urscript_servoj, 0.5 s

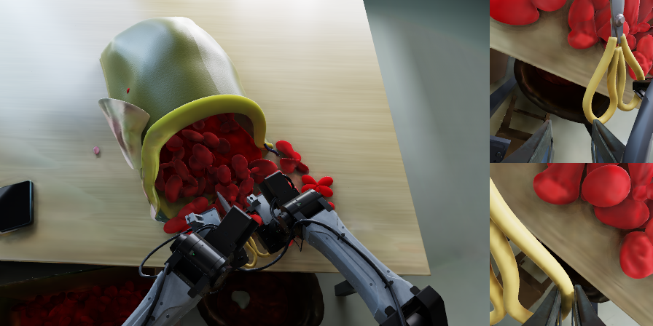R joints 34 100 82 -64 -13 -4, 267 -5 138, -2 26 -96, 62 -76 -22, 12. L joints -36 73 73 -76 -5 -62, 209 95 210, 25 -8 -96, 43 -88 18, 31. Camera 61 53 916, 48 1 -88, 3 -100 1
servoj([0.5874, 1.7380, 1.4232, -1.1223, -0.2288, -0.0621]) # right
rq_move(225) # right
servoj([-0.6326, 1.2709, 1.2722, -1.3180, -0.0870, -1.0904]) # left
rq_move(175) # left

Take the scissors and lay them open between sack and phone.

servoj([0.6127, 1.7495, 1.4884, -1.1209, -0.2479, -0.0502]) # right
rq_move(255) # right
servoj([-0.6326, 1.2709, 1.2585, -1.3057, -0.0870, -1.0908]) # left
rq_move(178) # left
